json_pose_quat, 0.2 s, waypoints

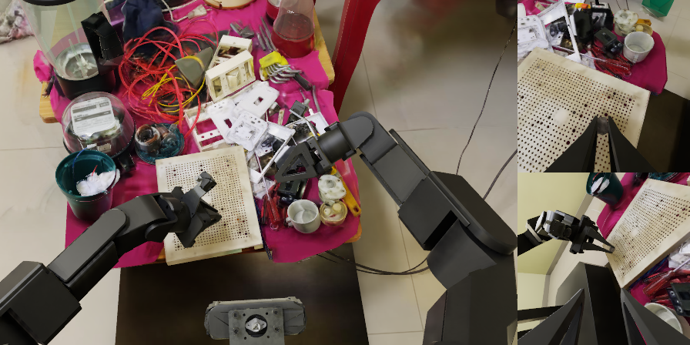R 518 -74 162, -26 85 -46, 59 -24 -77, 43. L 490 61 74, 37 -66 -66, -87 -50 1, 12. Camera -110 10 1094, 56 -3 -83, -6 -100 0
{"right": {"position": [0.518, -0.074, 0.162], "rotation": [0.517, -0.784, -0.338, -0.060], "gripper": 0.043}, "left": {"position": [0.490, 0.061, 0.074], "rotation": [0.211, 0.789, -0.456, 0.355], "gripper": 0.012}}

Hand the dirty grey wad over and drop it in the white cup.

{"right": {"position": [0.514, -0.026, 0.180], "rotation": [0.654, -0.746, -0.126, -0.014], "gripper": 0.044}, "left": {"position": [0.503, 0.060, 0.154], "rotation": [0.353, 0.652, -0.436, 0.509], "gripper": 0.000}}
